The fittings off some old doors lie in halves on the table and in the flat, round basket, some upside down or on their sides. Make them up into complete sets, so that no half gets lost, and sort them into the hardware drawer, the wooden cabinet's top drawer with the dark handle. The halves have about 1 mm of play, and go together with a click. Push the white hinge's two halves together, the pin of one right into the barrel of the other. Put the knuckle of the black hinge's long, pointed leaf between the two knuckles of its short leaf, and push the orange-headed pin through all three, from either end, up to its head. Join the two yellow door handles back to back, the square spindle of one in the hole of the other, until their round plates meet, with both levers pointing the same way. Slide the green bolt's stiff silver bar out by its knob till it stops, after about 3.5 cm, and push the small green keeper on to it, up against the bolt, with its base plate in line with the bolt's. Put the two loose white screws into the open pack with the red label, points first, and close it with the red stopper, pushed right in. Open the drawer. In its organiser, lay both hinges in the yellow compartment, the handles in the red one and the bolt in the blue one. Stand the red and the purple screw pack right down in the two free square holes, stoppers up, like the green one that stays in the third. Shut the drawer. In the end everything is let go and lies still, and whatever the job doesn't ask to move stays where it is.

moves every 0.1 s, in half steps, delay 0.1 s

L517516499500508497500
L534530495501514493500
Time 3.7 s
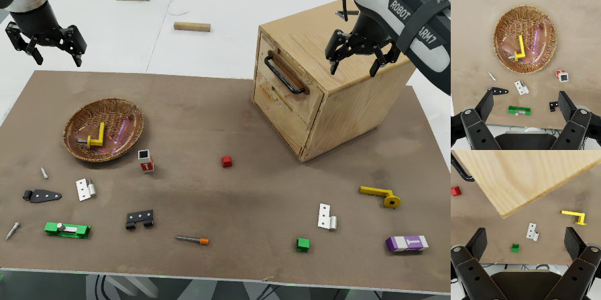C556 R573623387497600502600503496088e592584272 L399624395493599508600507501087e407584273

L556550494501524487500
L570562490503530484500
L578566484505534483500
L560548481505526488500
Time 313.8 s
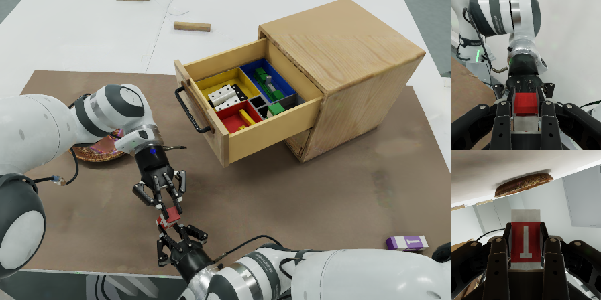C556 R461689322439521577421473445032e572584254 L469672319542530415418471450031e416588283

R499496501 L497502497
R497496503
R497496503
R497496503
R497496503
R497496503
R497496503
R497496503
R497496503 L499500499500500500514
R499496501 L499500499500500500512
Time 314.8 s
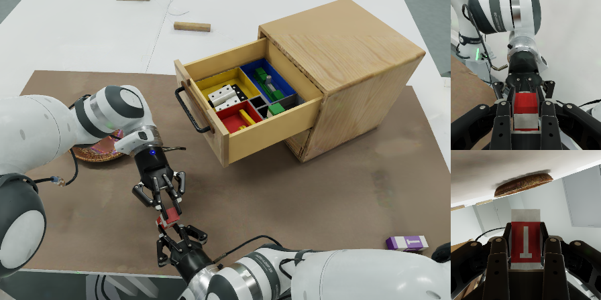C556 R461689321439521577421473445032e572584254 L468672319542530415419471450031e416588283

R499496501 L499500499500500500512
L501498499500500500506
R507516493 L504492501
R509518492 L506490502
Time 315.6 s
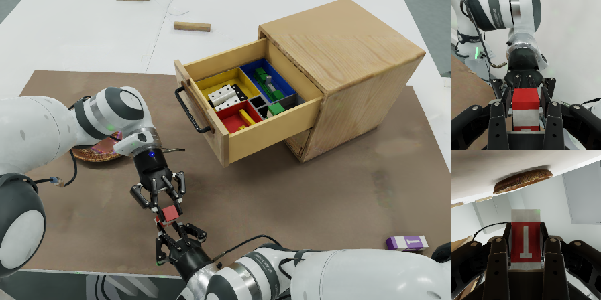C556 R461688322439519577421473445032e572584254 L468673318542531415419471450044e416588283

R500506497 L504492501
L499488513
L493486523
L480480547500500500500
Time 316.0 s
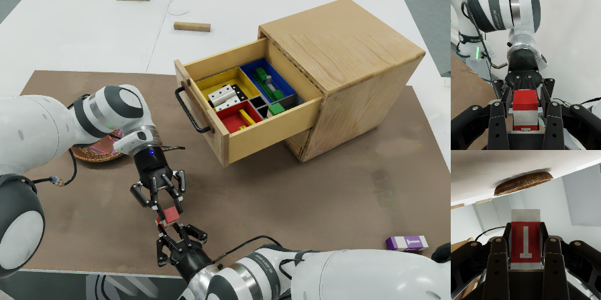C556 R461689322439520577421473445032e572584254 L468672319542532415418472449044e416588283

L469474568
R502496489500500497490 L467480588510502504500
R506494476498500493490 L469488601522504509500
R521486452498500485490 L479494602532508512500
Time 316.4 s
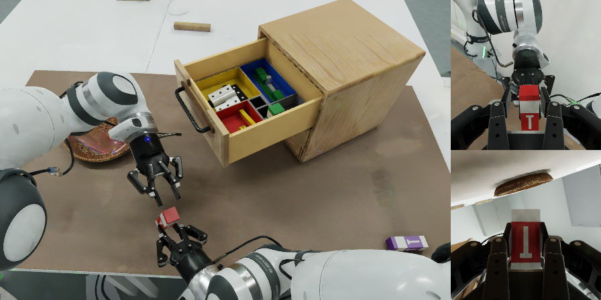C556 R461689321440521577421474445032e572584253 L465668330544538418419476446044e416589285

R533472433497500479490 L488496601539512516500
R533468444499500483490 L493504577531510514500
R540460485500498482490 L502506540533510514506
R546462527499498477490 L509508508538512515506
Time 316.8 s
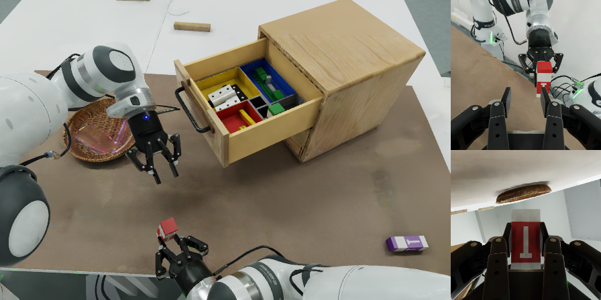C556 R463688312441530575419480445032e577582249 L464665341539554425418482445044e416589284

R542470564497498476490 L511510467544512517506
R533476583496500478490 L507504432546514517500
R518482567498500485490 L500504431535508512500
R504488546499500489490 L493508432528504511500
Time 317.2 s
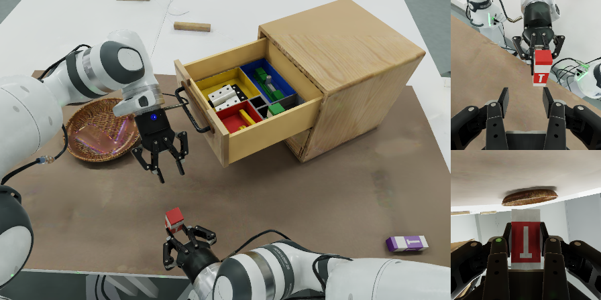C556 R468685321445538575417488445032e581581246 L468664337530570435415488448050e414585275

R497494527500498494490 L487518443523502510500
R495498517 L487534454515500508500
R497500516 L493542459509500505500
R498500514 L499548465503500505500
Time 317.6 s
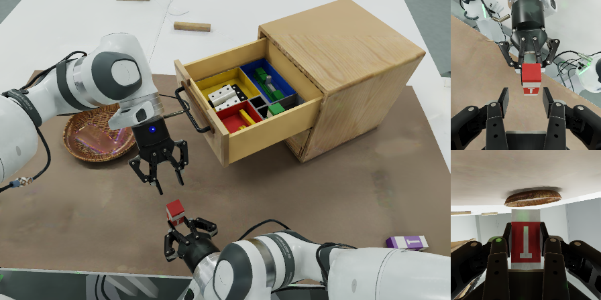C556 R468684322445539574417490444032e582581247 L467664331528576441415491448050e411583264

R498500514 L500548470503500505500
R498500514 L501544474
R498500514 L499538477
R496502510 L499532480
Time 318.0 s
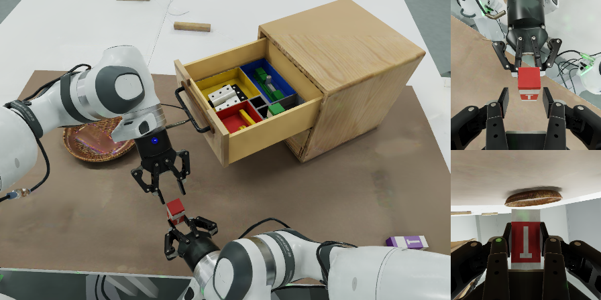C556 R469684324445539574417490445032e582581247 L468669328527576442415491448050e410582262

R498502506 L497528482
R497502500 L499528483
L499526483
L500524484502498504495
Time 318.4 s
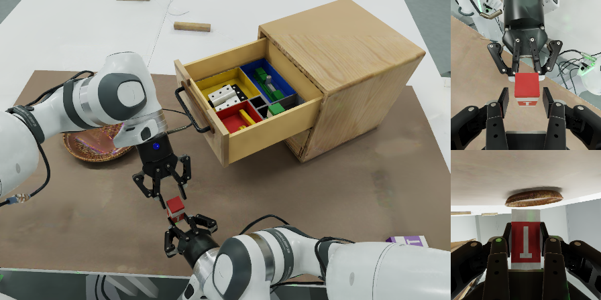C556 R468684324445539574417490444032e581582248 L469671326527577442415491448050e409582261

L499520486500498503495
L498516490500498503490
L497514492500498503495
L498514493
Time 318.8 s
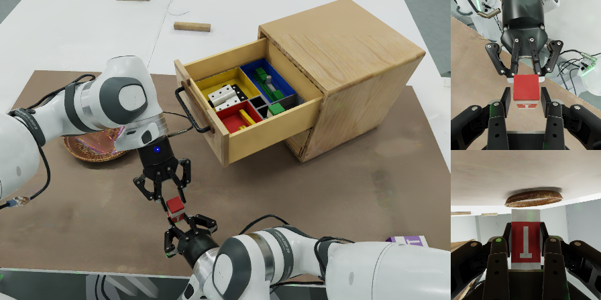C556 R468684324445539574418490444032e581582248 L469672325527577442415490448040e409582260

L498514493
L498512493
L498506496
hold
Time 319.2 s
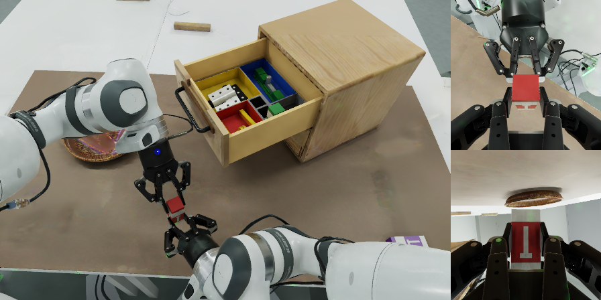C556 R468684324445539574418490444032e581582248 L469674325527577442415490448040e409582260

hold
hold
hold
hold
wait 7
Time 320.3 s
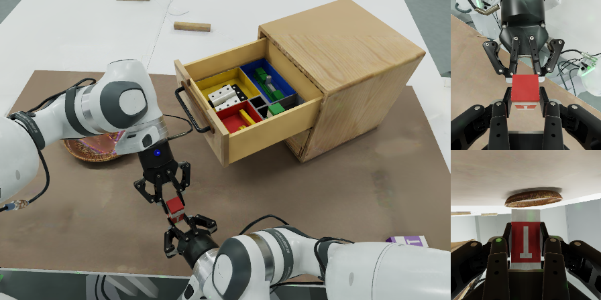C556 R468684324445539574418490444032e581582248 L469674324526577442415490448040e409582260

hold
L500500500500500500480
L500500500500500500480
L500500500500500500481
L501500501500500500488
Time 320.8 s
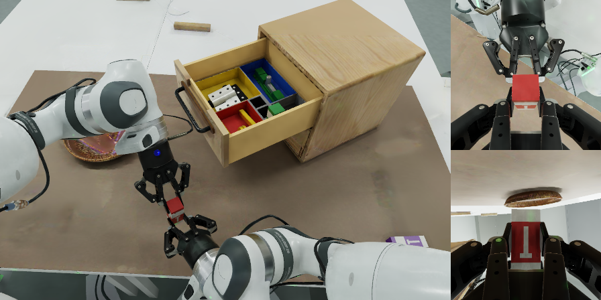C556 R468684324445539574418490444032e581582248 L469674324526577442415490448033e409582260

L501500501500500500488
L501500501500500500488
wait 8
R501500501500500500514
R500500500500500500512
R500500500500500500512
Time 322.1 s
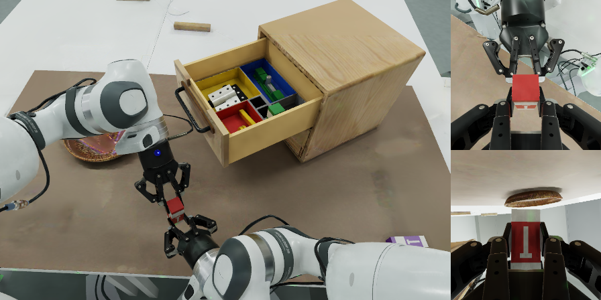C556 R468684324445539574418490444041e581581248 L469674325526577442415490448032e409582260

hold
R501508501
R501512501
R501512501
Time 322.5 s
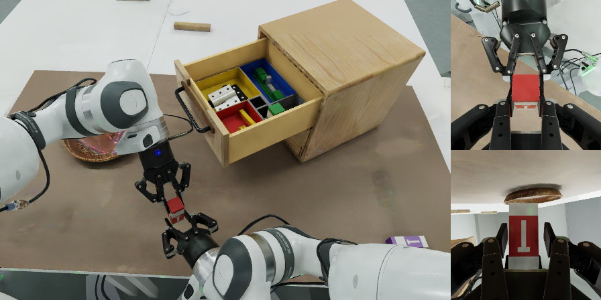C556 R468683324445538574418490444044e582581247 L469674325526577443415490448032e409582260

R501512501
R499510501
R499508501
R497506503
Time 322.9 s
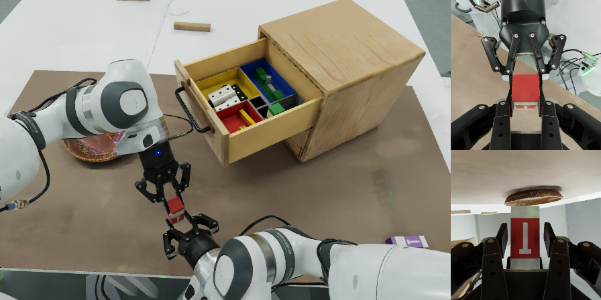C556 R468683324445539574418490444044e582581247 L469674325526577442415490448032e409582260

R505498491
R513490479
R531478458499502499500
R549466439497504500500
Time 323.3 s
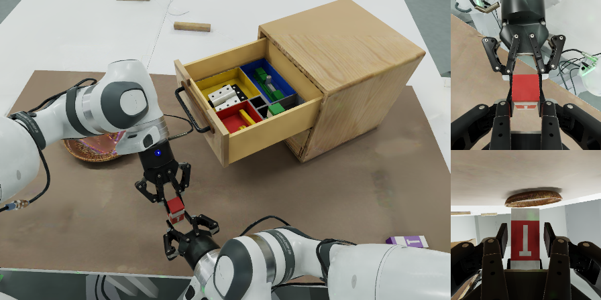C556 R469684323445540573418490444044e583581246 L469674325526577442415490448032e409582260

R546462445
R566460446494514500500 L498480511501494501490
R585466452489524498500 L497460521504488504490
R572474465491520498500 L497462519506490502490
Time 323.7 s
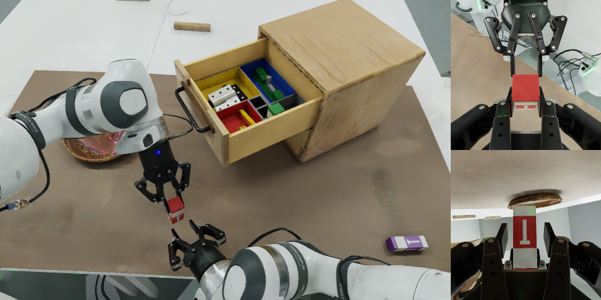C556 R476682316450544574414488450044e590581239 L469673326527578443417489446032e409582260

R572478473491520498500 L496442526507484504490
R574486480490522499500 L493428529509480505490
R578492484489524498500 L489412536509474508490
R563492486491518498500 L489424525507480507490
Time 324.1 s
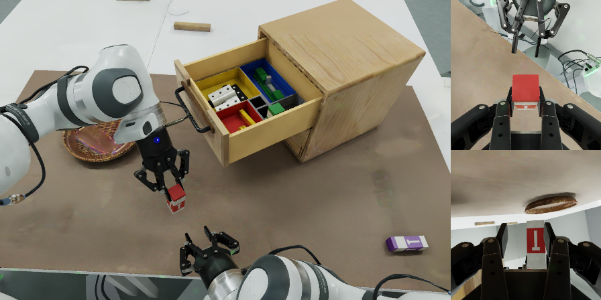C556 R485680313459550577409485461044e597582232 L470665332530581450423490437032e408582258

R564492488491518498500 L490422526507478507490
R569496489490520499500 L492422530507478507490
R576498490489524498500 L494416537507474507490
R565496493491520498500 L492432527506480505490
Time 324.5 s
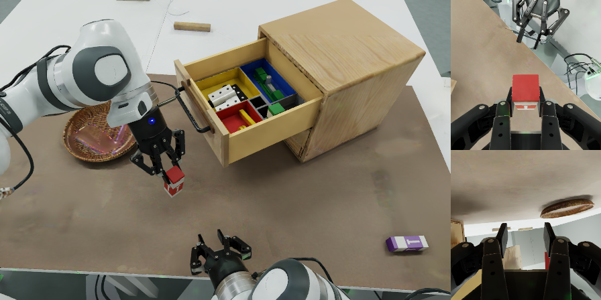C556 R492681311467555577406484471044e602583227 L469654338534584458432491428032e407582256

R568496496493522496500 L495430530506478505490
R574498498493524496500 L499428534506476505490
R581502499493528496500 L502420540506474505490
R569500500494522498500 L502432531504480504490
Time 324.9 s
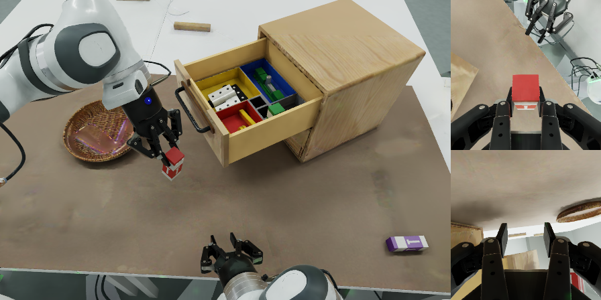C556 R500682311476560576403483483044e608585224 L470644344537587466442493419032e406582255

R571500499496522496500 L506432535506478502490
R575502500493524496500 L510432541506476502490
R582504501491528495500 L514426550506472502490
R567500500494522495500 L515442543506478502490
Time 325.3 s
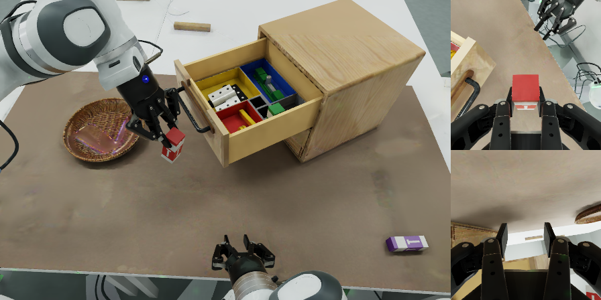C556 R509683311485563576402483495044e612586222 L471634350539588474452495412032e406582256

R569502500494524495500 L522444551504478501490
R572504500494526495500e545514497 L529444558504476501490
R581508499491528495500e545514500 L535438569507472501490
R566504497493522496500 L533450559506478500490
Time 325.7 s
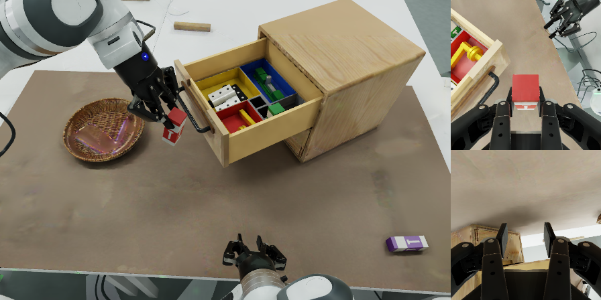C556 R517685311495566575402484507044e616587222 L473625356541589481464497407032e407582258

R566506497493524496500 L541452563507476498490
R572506497494526495500 L548452567507474498490
R579508498493530493500 L554448575508472497490
R566506497494524495500 L548458561505478497490
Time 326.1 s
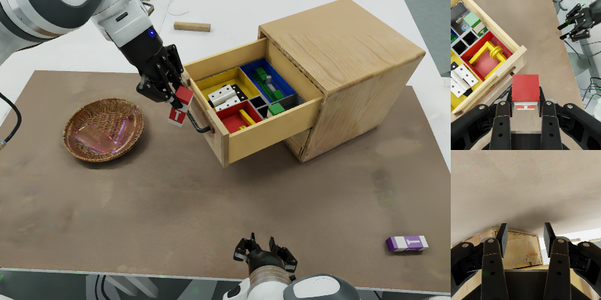C556 R525686312505569573403486520044e619588222 L478617365543590490476500403032e410582262

R566506497493524496500 L553462563505476497490
R572508497493526496500 L561464570507474495490
R579510498493530496500 L568462577508472494490
R565506496494524495500e527510500 L559470563507478495490
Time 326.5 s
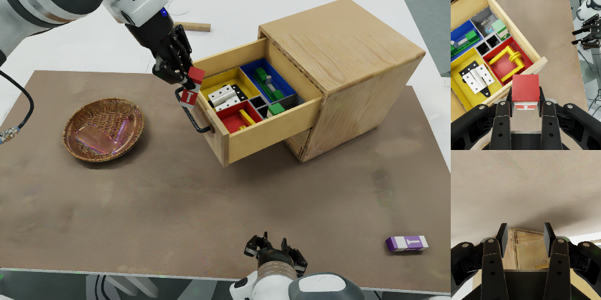C556 R533688312514571569406488531044e620589222 L484612373545589498489503401032e413583267

R568506496496526496500e524508500 L563476564507478495490
R571510496496528496500 L569482567507474495490
R578512494494532498500 L578484575508470494490
R562510493494526498500 L565490560507478495490
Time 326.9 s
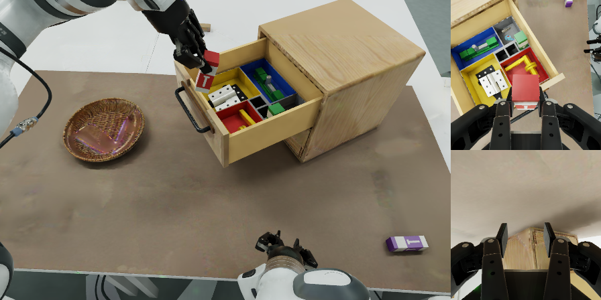C556 R541689313524572565410491542044e621589222 L493609381547588506502506400032e416585272

R565508493497528497500 L569498558507478495490
R571510496497530497500 L572504561508474494490
R579512498497534495500 L580508566508470494490
R567508500497528497500 L567508551507478495490
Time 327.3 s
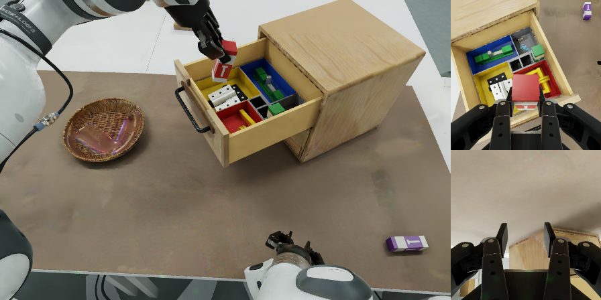C556 R549691313532572561415494553044e621589222 L502609389548587515515508402032e420586276

R568510499498530496505 L570518548508478494490
R571510499498532496505 L570526551508474491490
R579514498497536495500e492496501 L577534552509472490490
R565512499497530495500e493496505 L562532539507478493490
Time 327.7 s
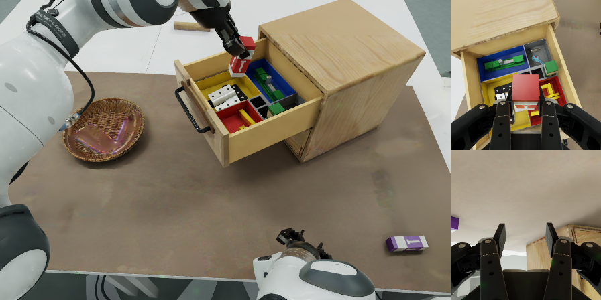C556 R557693314541572556422495563049e621589222 L512612397549584523528511405032e423588279

R568514499497532495500 L559546530507478493490
R575516500497534492500 L556554528506474490490
R579518501498536490500 L554560524506474490490
R589520502499540489500 L543558514505478491490
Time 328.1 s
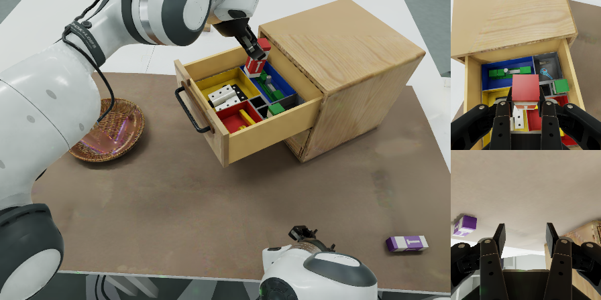C556 R566695314549571550431497573049e619588222 L521619402549581531539512409032e427589281

R597522503501546487500 L532552507505482491490
R581518502499538489500 L516536503505486494490
R584520505501538487500 L504520498504492496490
R590518507503540484500 L498510496
